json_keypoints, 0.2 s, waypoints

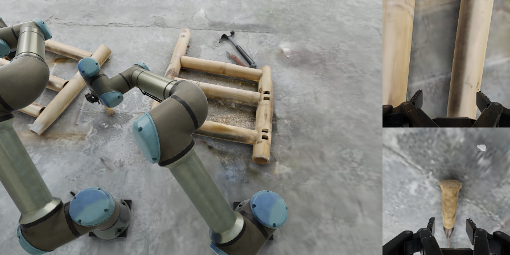R 545 402 55, 26 17 -95, -54 84 0, 54. L 634 746 116, 0 0 -100, 97 -24 0, 87. Camera -155 -17 952, 52 -1 -85, 1 -100 2
{"right": {"points": [514.3, 382.0, 169.3, 565.0, 370.9, 55.0, 525.4, 433.2, 55.2]}, "left": {"points": [634.0, 746.1, 236.3, 686.3, 733.1, 116.5, 582.5, 759.2, 116.1]}}

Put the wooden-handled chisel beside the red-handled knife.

{"right": {"points": [515.0, 381.8, 162.4, 565.6, 370.9, 48.1, 526.2, 433.0, 48.4]}, "left": {"points": [633.8, 745.8, 236.5, 686.5, 732.8, 116.7, 582.1, 759.1, 116.3]}}
